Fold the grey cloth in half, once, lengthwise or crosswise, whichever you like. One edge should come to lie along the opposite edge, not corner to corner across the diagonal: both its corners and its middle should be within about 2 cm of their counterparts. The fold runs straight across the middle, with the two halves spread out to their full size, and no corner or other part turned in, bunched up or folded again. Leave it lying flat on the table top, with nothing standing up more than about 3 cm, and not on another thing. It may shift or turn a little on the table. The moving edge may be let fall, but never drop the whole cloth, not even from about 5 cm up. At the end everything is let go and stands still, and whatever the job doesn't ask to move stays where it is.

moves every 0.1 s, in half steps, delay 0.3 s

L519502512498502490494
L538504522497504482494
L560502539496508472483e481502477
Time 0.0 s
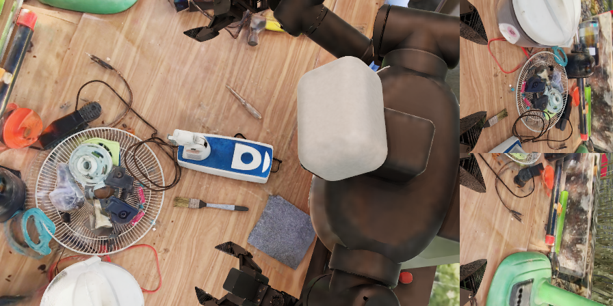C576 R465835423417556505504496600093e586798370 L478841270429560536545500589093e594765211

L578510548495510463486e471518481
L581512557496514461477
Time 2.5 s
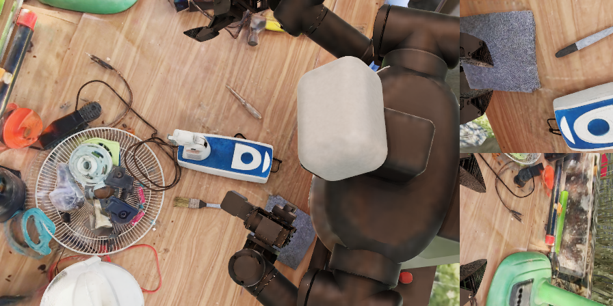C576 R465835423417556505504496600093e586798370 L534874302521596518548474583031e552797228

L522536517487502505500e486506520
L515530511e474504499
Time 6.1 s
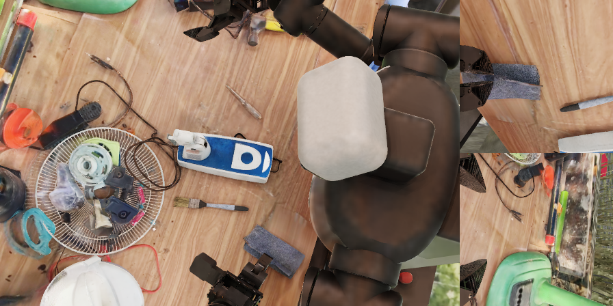C576 R465835423417556505504496600093e586798370 L519879274535585540544447573008e528779197

L498500494
L499500496
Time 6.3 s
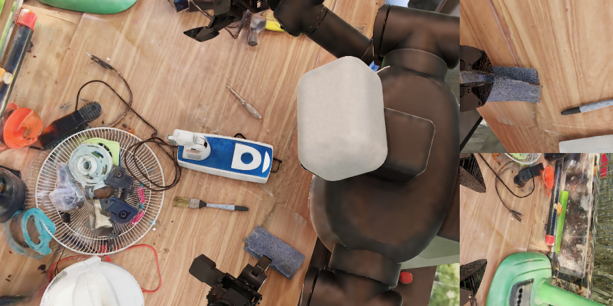C576 R465835423417556505504496600093e586798370 L519880273535585540544448573008e527778197

hold
L499500498500500500526
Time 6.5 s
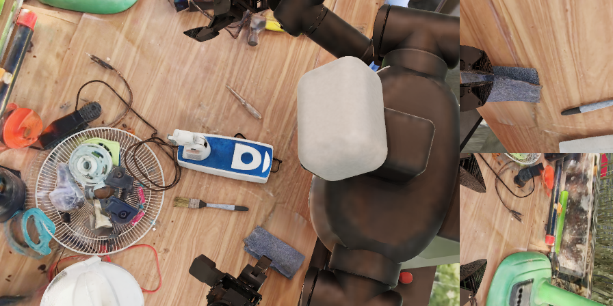C576 R465835423417556505504496600093e586798370 L519880273535585539544448573008e527778197

L497498497500500500526
L492488490500500500533
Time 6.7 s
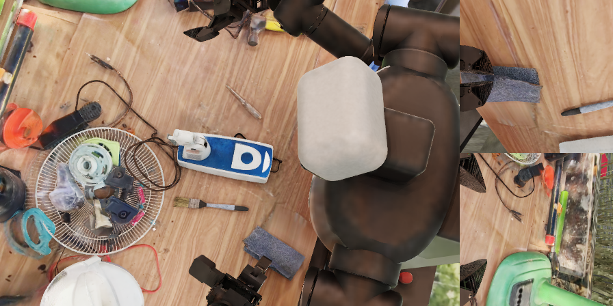C576 R465835423417556505504496600093e586798370 L519880273535585539544448573008e527778197

L487478483500500500520
L478454470498500501511
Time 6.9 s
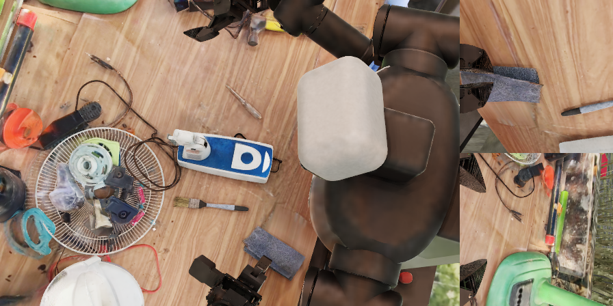C576 R465835423417556505504496600093e586798370 L519880273535585539544448573025e527777196

L471436464
L469434465
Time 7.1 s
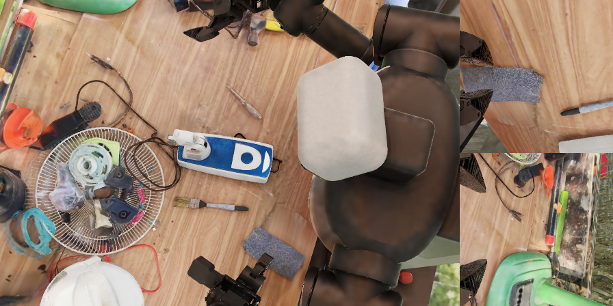C576 R465835423417556505504496600093e586798370 L518878272535585540544448573037e527776196

L476438471e475442467
L489464483e481462479
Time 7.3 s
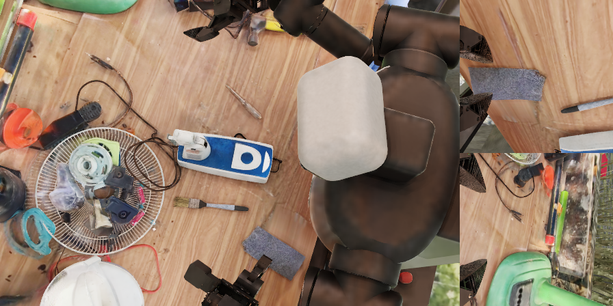C576 R465835423417556505504496600093e586798370 L516873269536585540543448573043e526773193

L496490489
hold
